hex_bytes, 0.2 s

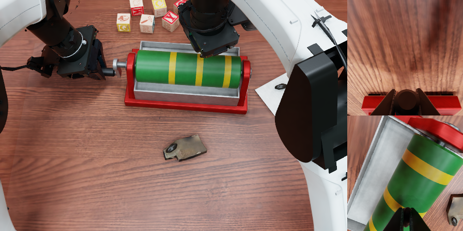R 58 573 395, 3 100 2, 41 1 -91, 6. L -154 676 414, 39 92 -1, 8 -3 100, 18. Camera 715, 0 91 42, 100 0 0

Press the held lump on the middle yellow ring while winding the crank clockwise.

8027FC7FE800800800FFF800800800800800800DD6
